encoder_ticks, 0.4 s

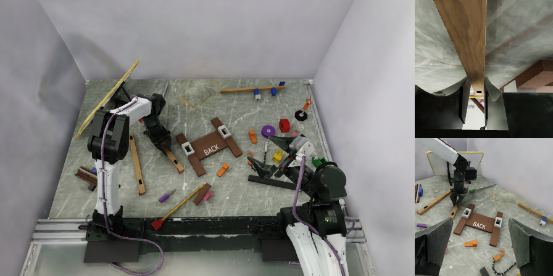R joints 6 14 36 -15 -38 -2, 166 -181 327, 71 70 9, 69 -71 12, 87. L joints -17 126 92 -65 12 -53, 324 148 19, -20 -16 -97, 61 -79 1, 20. Camera -180 -11 963, 51 -2 -86, -1 -100 1
2120,2212,2463,1872,1616,2020,87,1860,3486,3091,1313,2182,1451,20

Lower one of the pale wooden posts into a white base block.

2140,2269,2491,1836,1642,2056,38,1854,3444,3134,1258,2186,1471,0
